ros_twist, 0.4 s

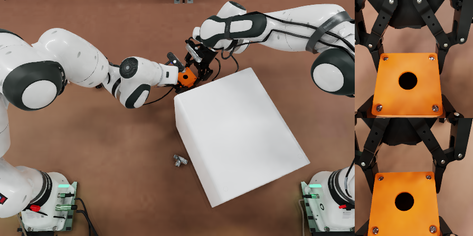R 483 -17 41, -31 47 -83, 83 55 0, 76. L 456 23 46, 32 -48 -82, -83 -55 -1, 76. Camera -112 18 1019, 38 2 -93, 0 -100 -2

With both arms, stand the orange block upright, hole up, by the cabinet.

right_twist: {linear: {x: 0.010, y: -0.021, z: -0.008}, angular: {x: -0.03, y: -0.05, z: 0.02}}
right_gripper: {position: 0.041}
left_twist: {linear: {x: 0.008, y: -0.023, z: -0.006}, angular: {x: 0.00, y: -0.01, z: 0.01}}
left_gripper: {position: 0.041}
